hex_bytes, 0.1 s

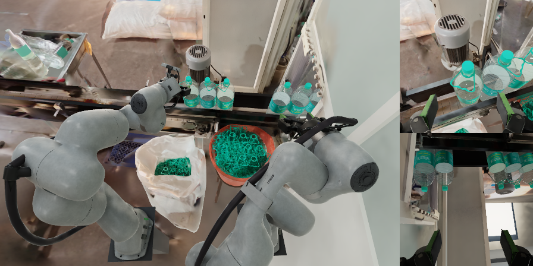R 316 645 441, -7 55 83, -100 -3 -6, 87. L -103 811 740, 34 55 76, 92 -2 -40, 88. Camera 1182, -1 86 50, 100 1 0

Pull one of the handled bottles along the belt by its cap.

8008008008008008000098147FE820808803802000
